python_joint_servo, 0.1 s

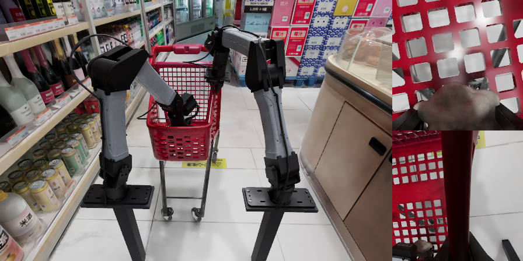R joints 24 122 125 -79 1 31, 422 -66 609, 22 8 -97, -11 -99 -11, 10. L joints -34 101 49 -21 -5 -25, 290 69 423, 29 -9 -95, -16 -99 5, 56. Camera -424 -10 971, 83 3 -56, 3 -100 -1
right.servo_j([0.412, 2.136, 2.183, -1.377, 0.013, 0.537])
right.gripper.move(0.010)
left.servo_j([-0.600, 1.767, 0.864, -0.369, -0.089, -0.429])
left.gripper.move(0.056)

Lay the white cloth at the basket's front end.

right.gripper.move(0.000)
left.servo_j([-0.599, 1.802, 0.863, -0.367, -0.108, -0.433])
left.gripper.move(0.050)
